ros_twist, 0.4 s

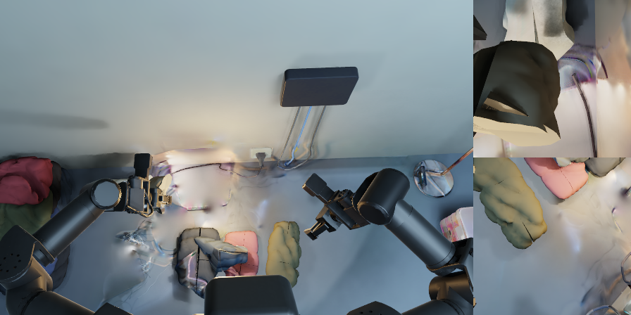R 345 -219 194, 9 29 -95, 78 -62 -12, 107. L 428 278 116, 22 -9 -97, -2 -100 9, 73. Camera 42 19 1328, 41 0 -91, 0 -100 0

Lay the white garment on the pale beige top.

right_twist: {linear: {x: -0.018, y: 0.083, z: -0.016}, angular: {x: -0.09, y: 0.10, z: 0.25}}
right_gripper: {position: 0.107}
left_twist: {linear: {x: 0.020, y: 0.114, z: -0.014}, angular: {x: -0.01, y: -0.07, z: 0.04}}
left_gripper: {position: 0.032}
